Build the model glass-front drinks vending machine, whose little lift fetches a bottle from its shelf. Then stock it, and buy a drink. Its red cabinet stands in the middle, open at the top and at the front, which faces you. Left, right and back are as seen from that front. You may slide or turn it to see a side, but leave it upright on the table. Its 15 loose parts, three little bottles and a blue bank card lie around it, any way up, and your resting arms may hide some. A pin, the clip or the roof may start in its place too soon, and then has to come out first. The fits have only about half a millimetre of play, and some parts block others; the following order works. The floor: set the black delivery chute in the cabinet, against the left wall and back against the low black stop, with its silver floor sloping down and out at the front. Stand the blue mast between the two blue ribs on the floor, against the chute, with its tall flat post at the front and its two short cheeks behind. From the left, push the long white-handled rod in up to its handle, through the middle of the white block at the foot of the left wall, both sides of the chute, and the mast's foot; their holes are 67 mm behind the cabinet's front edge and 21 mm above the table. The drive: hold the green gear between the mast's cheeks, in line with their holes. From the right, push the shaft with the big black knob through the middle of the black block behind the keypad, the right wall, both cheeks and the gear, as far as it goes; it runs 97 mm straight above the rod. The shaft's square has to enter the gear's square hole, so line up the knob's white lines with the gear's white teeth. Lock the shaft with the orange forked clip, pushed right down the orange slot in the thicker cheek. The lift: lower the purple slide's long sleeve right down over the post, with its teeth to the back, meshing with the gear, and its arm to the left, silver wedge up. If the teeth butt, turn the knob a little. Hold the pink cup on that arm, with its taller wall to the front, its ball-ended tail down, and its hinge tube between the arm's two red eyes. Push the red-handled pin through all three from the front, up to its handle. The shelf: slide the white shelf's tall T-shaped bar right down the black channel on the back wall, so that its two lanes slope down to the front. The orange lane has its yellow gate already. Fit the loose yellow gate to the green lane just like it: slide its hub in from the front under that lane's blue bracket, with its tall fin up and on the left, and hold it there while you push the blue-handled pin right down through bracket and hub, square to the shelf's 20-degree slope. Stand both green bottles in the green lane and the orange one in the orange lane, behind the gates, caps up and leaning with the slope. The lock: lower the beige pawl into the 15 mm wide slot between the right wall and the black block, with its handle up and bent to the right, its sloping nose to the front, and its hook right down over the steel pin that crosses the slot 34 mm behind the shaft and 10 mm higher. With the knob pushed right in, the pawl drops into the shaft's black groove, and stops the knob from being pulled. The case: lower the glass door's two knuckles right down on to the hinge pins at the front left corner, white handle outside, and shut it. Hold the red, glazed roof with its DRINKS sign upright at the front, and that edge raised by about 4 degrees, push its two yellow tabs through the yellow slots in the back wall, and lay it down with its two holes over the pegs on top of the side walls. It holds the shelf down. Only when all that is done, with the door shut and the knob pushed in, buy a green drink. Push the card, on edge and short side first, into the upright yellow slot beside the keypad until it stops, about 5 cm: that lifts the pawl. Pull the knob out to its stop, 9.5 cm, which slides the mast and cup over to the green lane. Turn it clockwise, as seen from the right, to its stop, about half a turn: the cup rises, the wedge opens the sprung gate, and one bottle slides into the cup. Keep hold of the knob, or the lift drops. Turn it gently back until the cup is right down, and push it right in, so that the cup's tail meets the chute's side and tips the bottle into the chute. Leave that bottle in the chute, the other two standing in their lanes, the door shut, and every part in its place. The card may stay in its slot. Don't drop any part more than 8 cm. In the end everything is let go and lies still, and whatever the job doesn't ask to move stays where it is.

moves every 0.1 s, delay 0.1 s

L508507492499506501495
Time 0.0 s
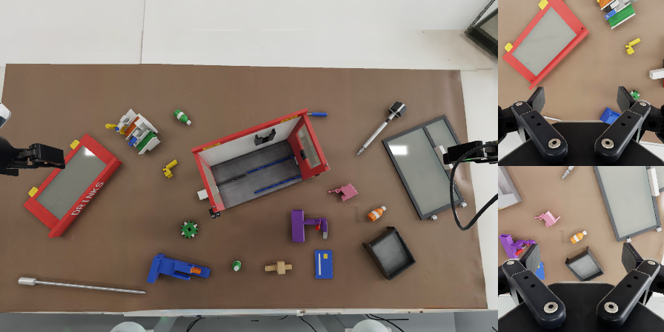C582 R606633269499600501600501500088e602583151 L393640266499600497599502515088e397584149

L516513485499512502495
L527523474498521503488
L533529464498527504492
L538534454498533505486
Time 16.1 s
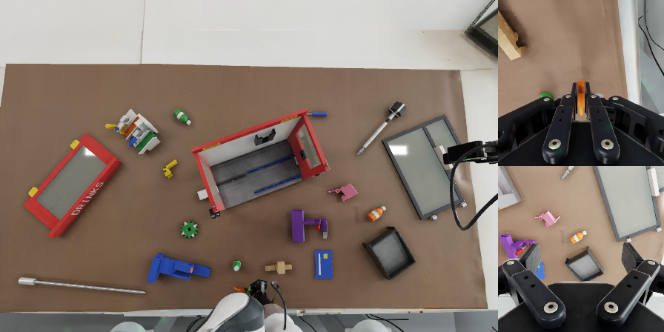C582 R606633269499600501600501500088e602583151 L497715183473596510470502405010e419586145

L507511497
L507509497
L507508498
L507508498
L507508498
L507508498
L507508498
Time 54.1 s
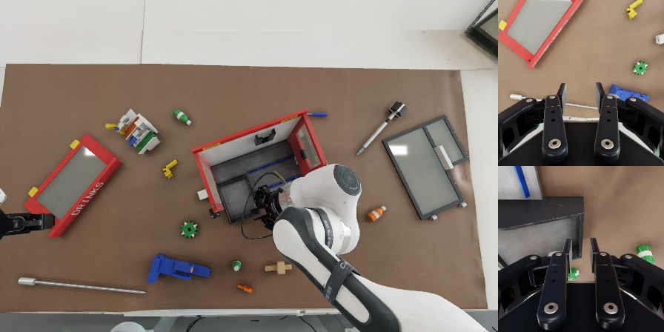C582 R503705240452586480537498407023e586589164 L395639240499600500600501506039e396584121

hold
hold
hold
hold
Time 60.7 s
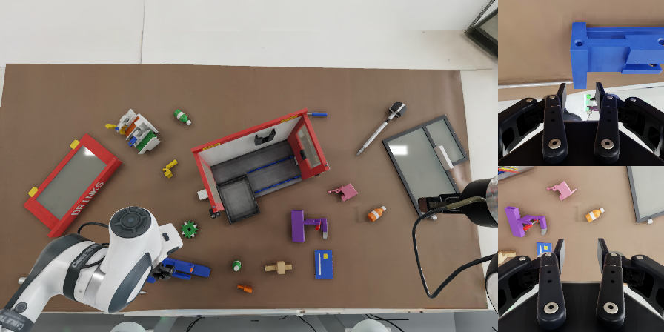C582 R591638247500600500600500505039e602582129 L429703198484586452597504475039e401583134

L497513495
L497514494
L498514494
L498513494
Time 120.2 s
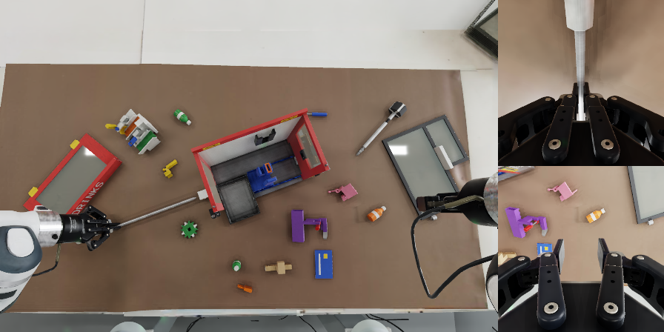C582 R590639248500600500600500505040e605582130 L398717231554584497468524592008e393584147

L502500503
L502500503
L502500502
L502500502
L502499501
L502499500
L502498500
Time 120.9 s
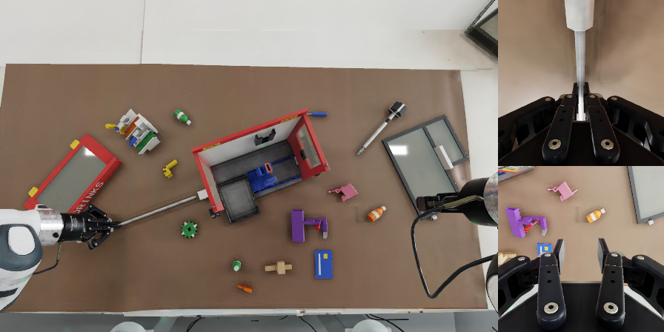C582 R590639248500600500600500505040e605582130 L398718232554584496468525591008e393584148

L502498499
L502498499
L503500500
L505501500499500500492
L505501500
L505501501
L504501501
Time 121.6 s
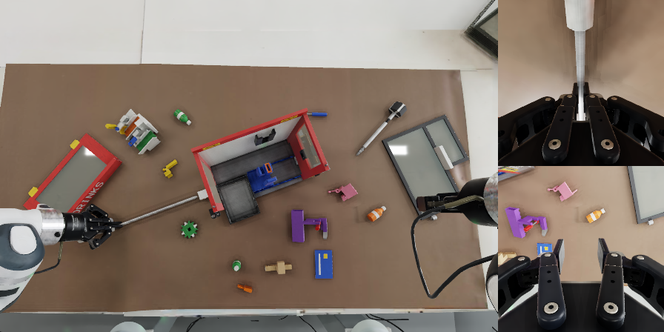C582 R590639248500600500600500505040e605582130 L399718232554584496468525591008e393584149

L504501502
L503501502
L502500502
L501500501
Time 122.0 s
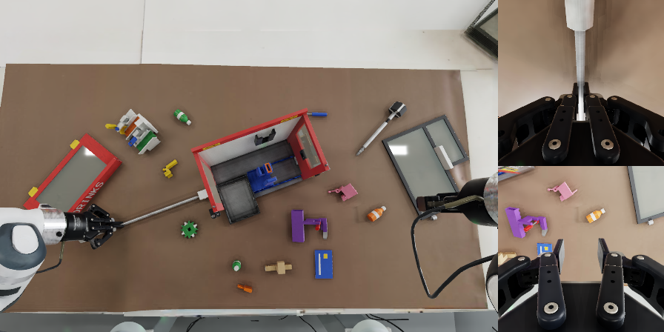C582 R590639248500600500600500505040e605582130 L400718232554584496468525591008e393584149

L501500501
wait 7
L501500501
hold
hold
hold
hold
hold
L500501500
L501501500
hold
hold
hold
hold
hold
L502501501
L505501502
L507501503
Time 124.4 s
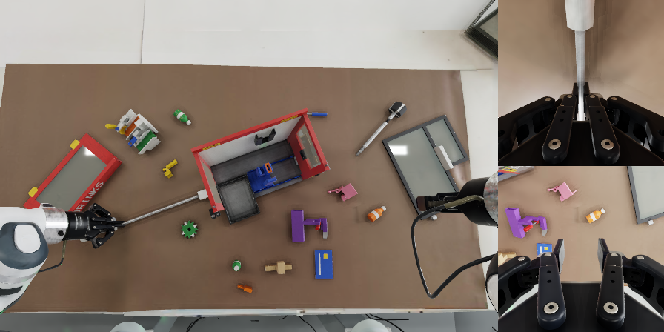C582 R590639248500600500600500505040e605582130 L401718233554584496468525591008e393584149

L508500504
L509500504
L508500504
L508500504
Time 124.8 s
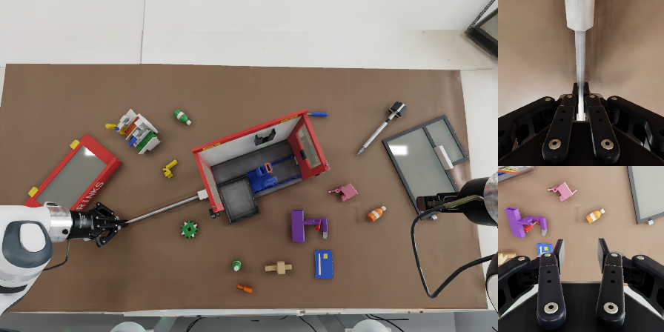C582 R590639248500600500600500505040e605582130 L403719233554584496468525591008e394585150

L508499505
L507499504
L507499505
L508499505
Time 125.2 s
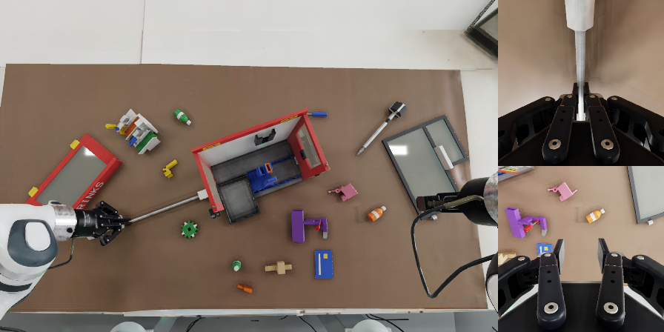C582 R590639248500600500600500505040e605582130 L406719234554584496468525591008e394585150

L507499504
L508499505
L508499505
L507499505
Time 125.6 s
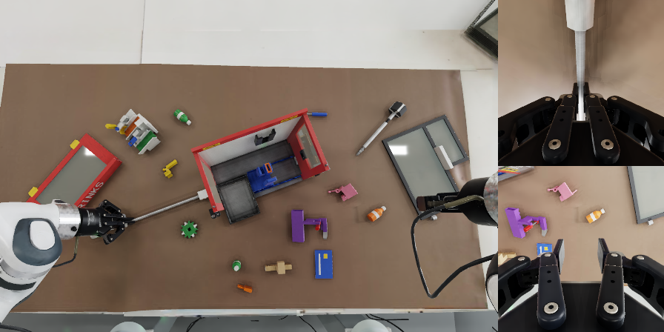C582 R590639248500600500600500505040e605582130 L408719235554584496467525591008e395585150

L508499505
L508500505
L507500504
L508499504
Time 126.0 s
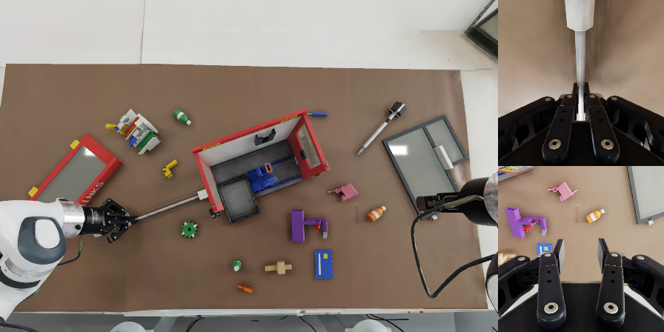C582 R590639248500600500600500505040e605582130 L411719236554584496468525591008e395585151

L508499505
L507499505
L508499505
L508499505
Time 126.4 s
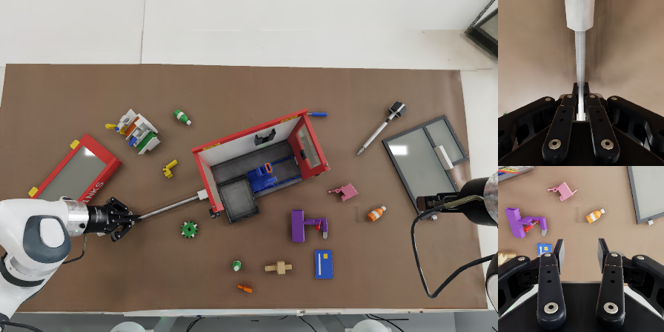C582 R590639248500600500600500505040e605582130 L413719237554584496467525591008e396585151

L508499504
L508499505
L508499505
L507499505
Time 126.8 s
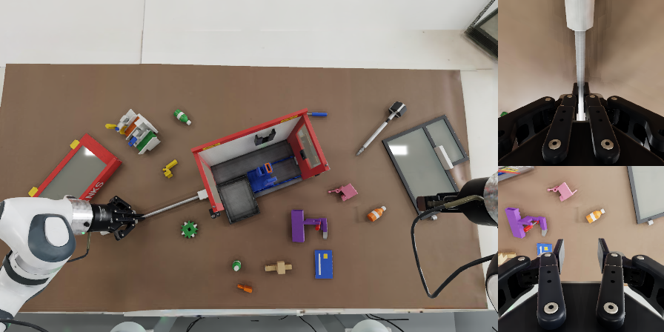C582 R590639248500600500600500505040e605582130 L416719238554584496467525591008e396585152

L508499505
L508499505
L508499504
L508499505
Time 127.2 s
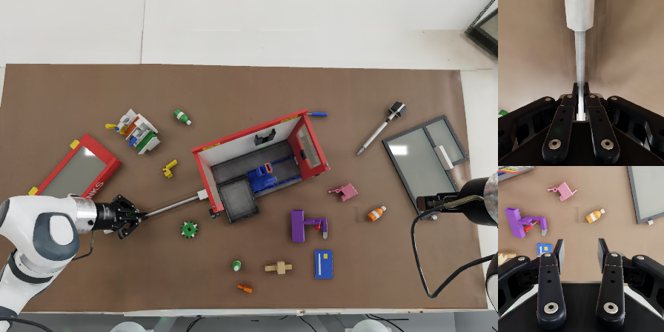C582 R590639248500600500600500505040e605582130 L418719239554584496467525591008e397585152

L508499505
L508499505
L508499505
L508499505
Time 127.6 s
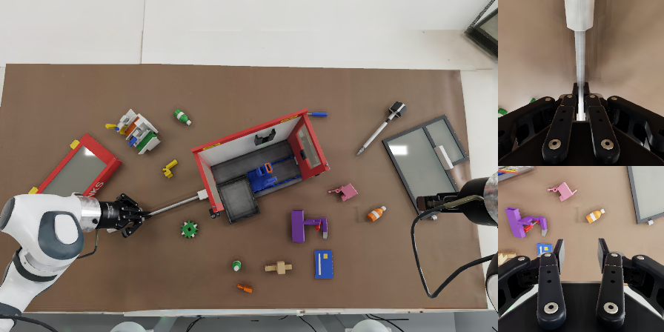C582 R590639248500600500600500505040e605582130 L421719240554584496467526591008e397585153

L508499505
L508499505
L508499505
L508499505
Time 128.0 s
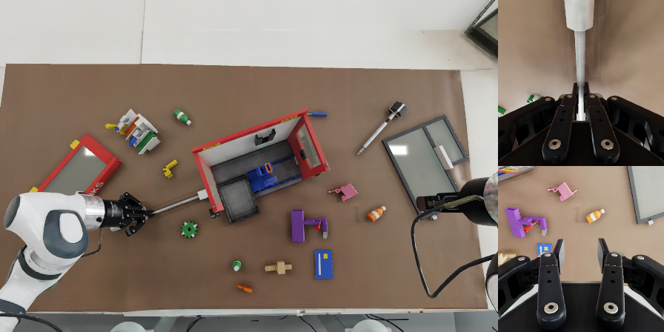C582 R590639248500600500600500505040e605582130 L423719241554584496467526591008e397585154

L508499505
L508499505
L508499505
L508499505
